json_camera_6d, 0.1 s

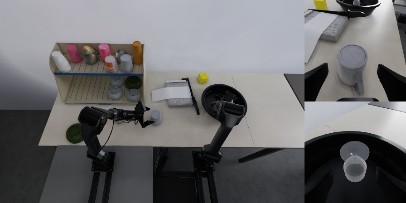R 541 1 1107, 64 -18 74, 64 67 -39, 80. L -14 93 1011, 80 8 59, 29 82 -50, 93. Camera 1017, 2 -52 -86
{"right": {"position": [0.541, 0.001, 1.107], "rotation": [0.425, -0.721, -0.548, 0.636, 0.668, -0.386], "gripper": 0.080}, "left": {"position": [-0.014, 0.093, 1.011], "rotation": [0.527, -0.566, -0.634, 0.286, 0.821, -0.495], "gripper": 0.093}}

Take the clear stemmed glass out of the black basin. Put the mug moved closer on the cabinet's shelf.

{"right": {"position": [0.555, -0.001, 1.129], "rotation": [0.423, -0.721, -0.549, 0.639, 0.667, -0.384], "gripper": 0.080}, "left": {"position": [0.005, 0.094, 1.030], "rotation": [0.526, -0.564, -0.637, 0.295, 0.823, -0.485], "gripper": 0.093}}
